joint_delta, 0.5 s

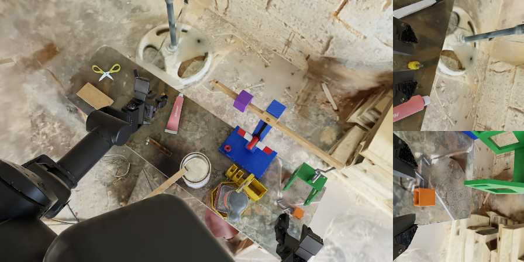R joints -23 -48 90 -83 -69 -25 -37, 375 -248 36, 76 5 -65, 7 -100 0, 56. L joints 0 24 0 -73 32 18 9, 476 447 56, 73 22 -65, 28 -96 0, 22. Camera 148 18 995, 29 21 -93, 58 -81 0

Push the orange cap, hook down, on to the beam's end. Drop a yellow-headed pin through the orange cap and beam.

R494524493542490503520501 L457491487567486476483499
